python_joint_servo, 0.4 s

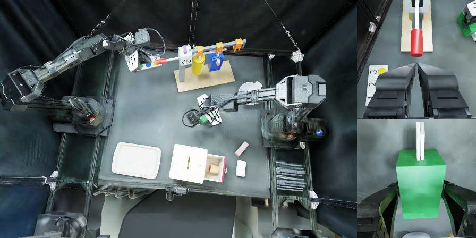R joints -6 13 24 -5 51 -34, 47 -105 36, 5 0 -100, 84 54 4, 54. L joints 44 -25 30 -22 49 36, 197 176 258, 18 -62 -77, -96 -28 0, 0. Camera -275 21 1054, 27 2 -96, 7 -100 0
right.servo_j([-0.103, 0.231, 0.414, -0.080, 0.887, -0.596])
right.gripper.move(0.054)
left.servo_j([0.760, -0.434, 0.526, -0.384, 0.849, 0.622])
left.gripper.move(0.000)

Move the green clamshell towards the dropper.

right.servo_j([-0.111, 0.235, 0.424, -0.054, 0.864, -0.592])
right.gripper.move(0.019)
